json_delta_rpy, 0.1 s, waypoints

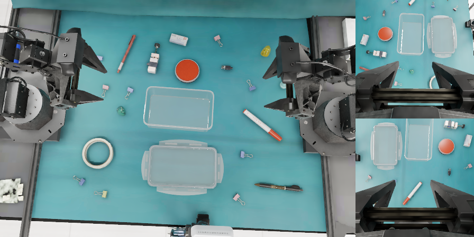R 1 -192 302, -2 56 -83, 100 0 -2, 64. L 1 192 304, -1 -65 -76, -100 0 1, 64. Camera -237 -1 969, 24 1 -97, 4 -100 0

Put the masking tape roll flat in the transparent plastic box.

{"right": {"position": {"x": -2.0, "y": -2.1, "z": 8.3}, "rotation": {"roll": -14.6, "pitch": 0.0, "yaw": 0.1}}, "left": {"position": {"x": 0.3, "y": 2.7, "z": 7.3}, "rotation": {"roll": 13.9, "pitch": -0.2, "yaw": -0.1}}}
